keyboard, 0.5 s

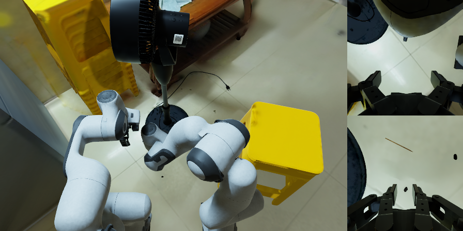R -131 1180 426, -1 100 0, -17 0 -99, 28. L -239 934 431, 3 100 -1, 4 -1 -100, 85. Camera 1243, -2 86 50, 100 2 0

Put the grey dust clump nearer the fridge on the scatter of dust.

R> a11 f5 s1 x1
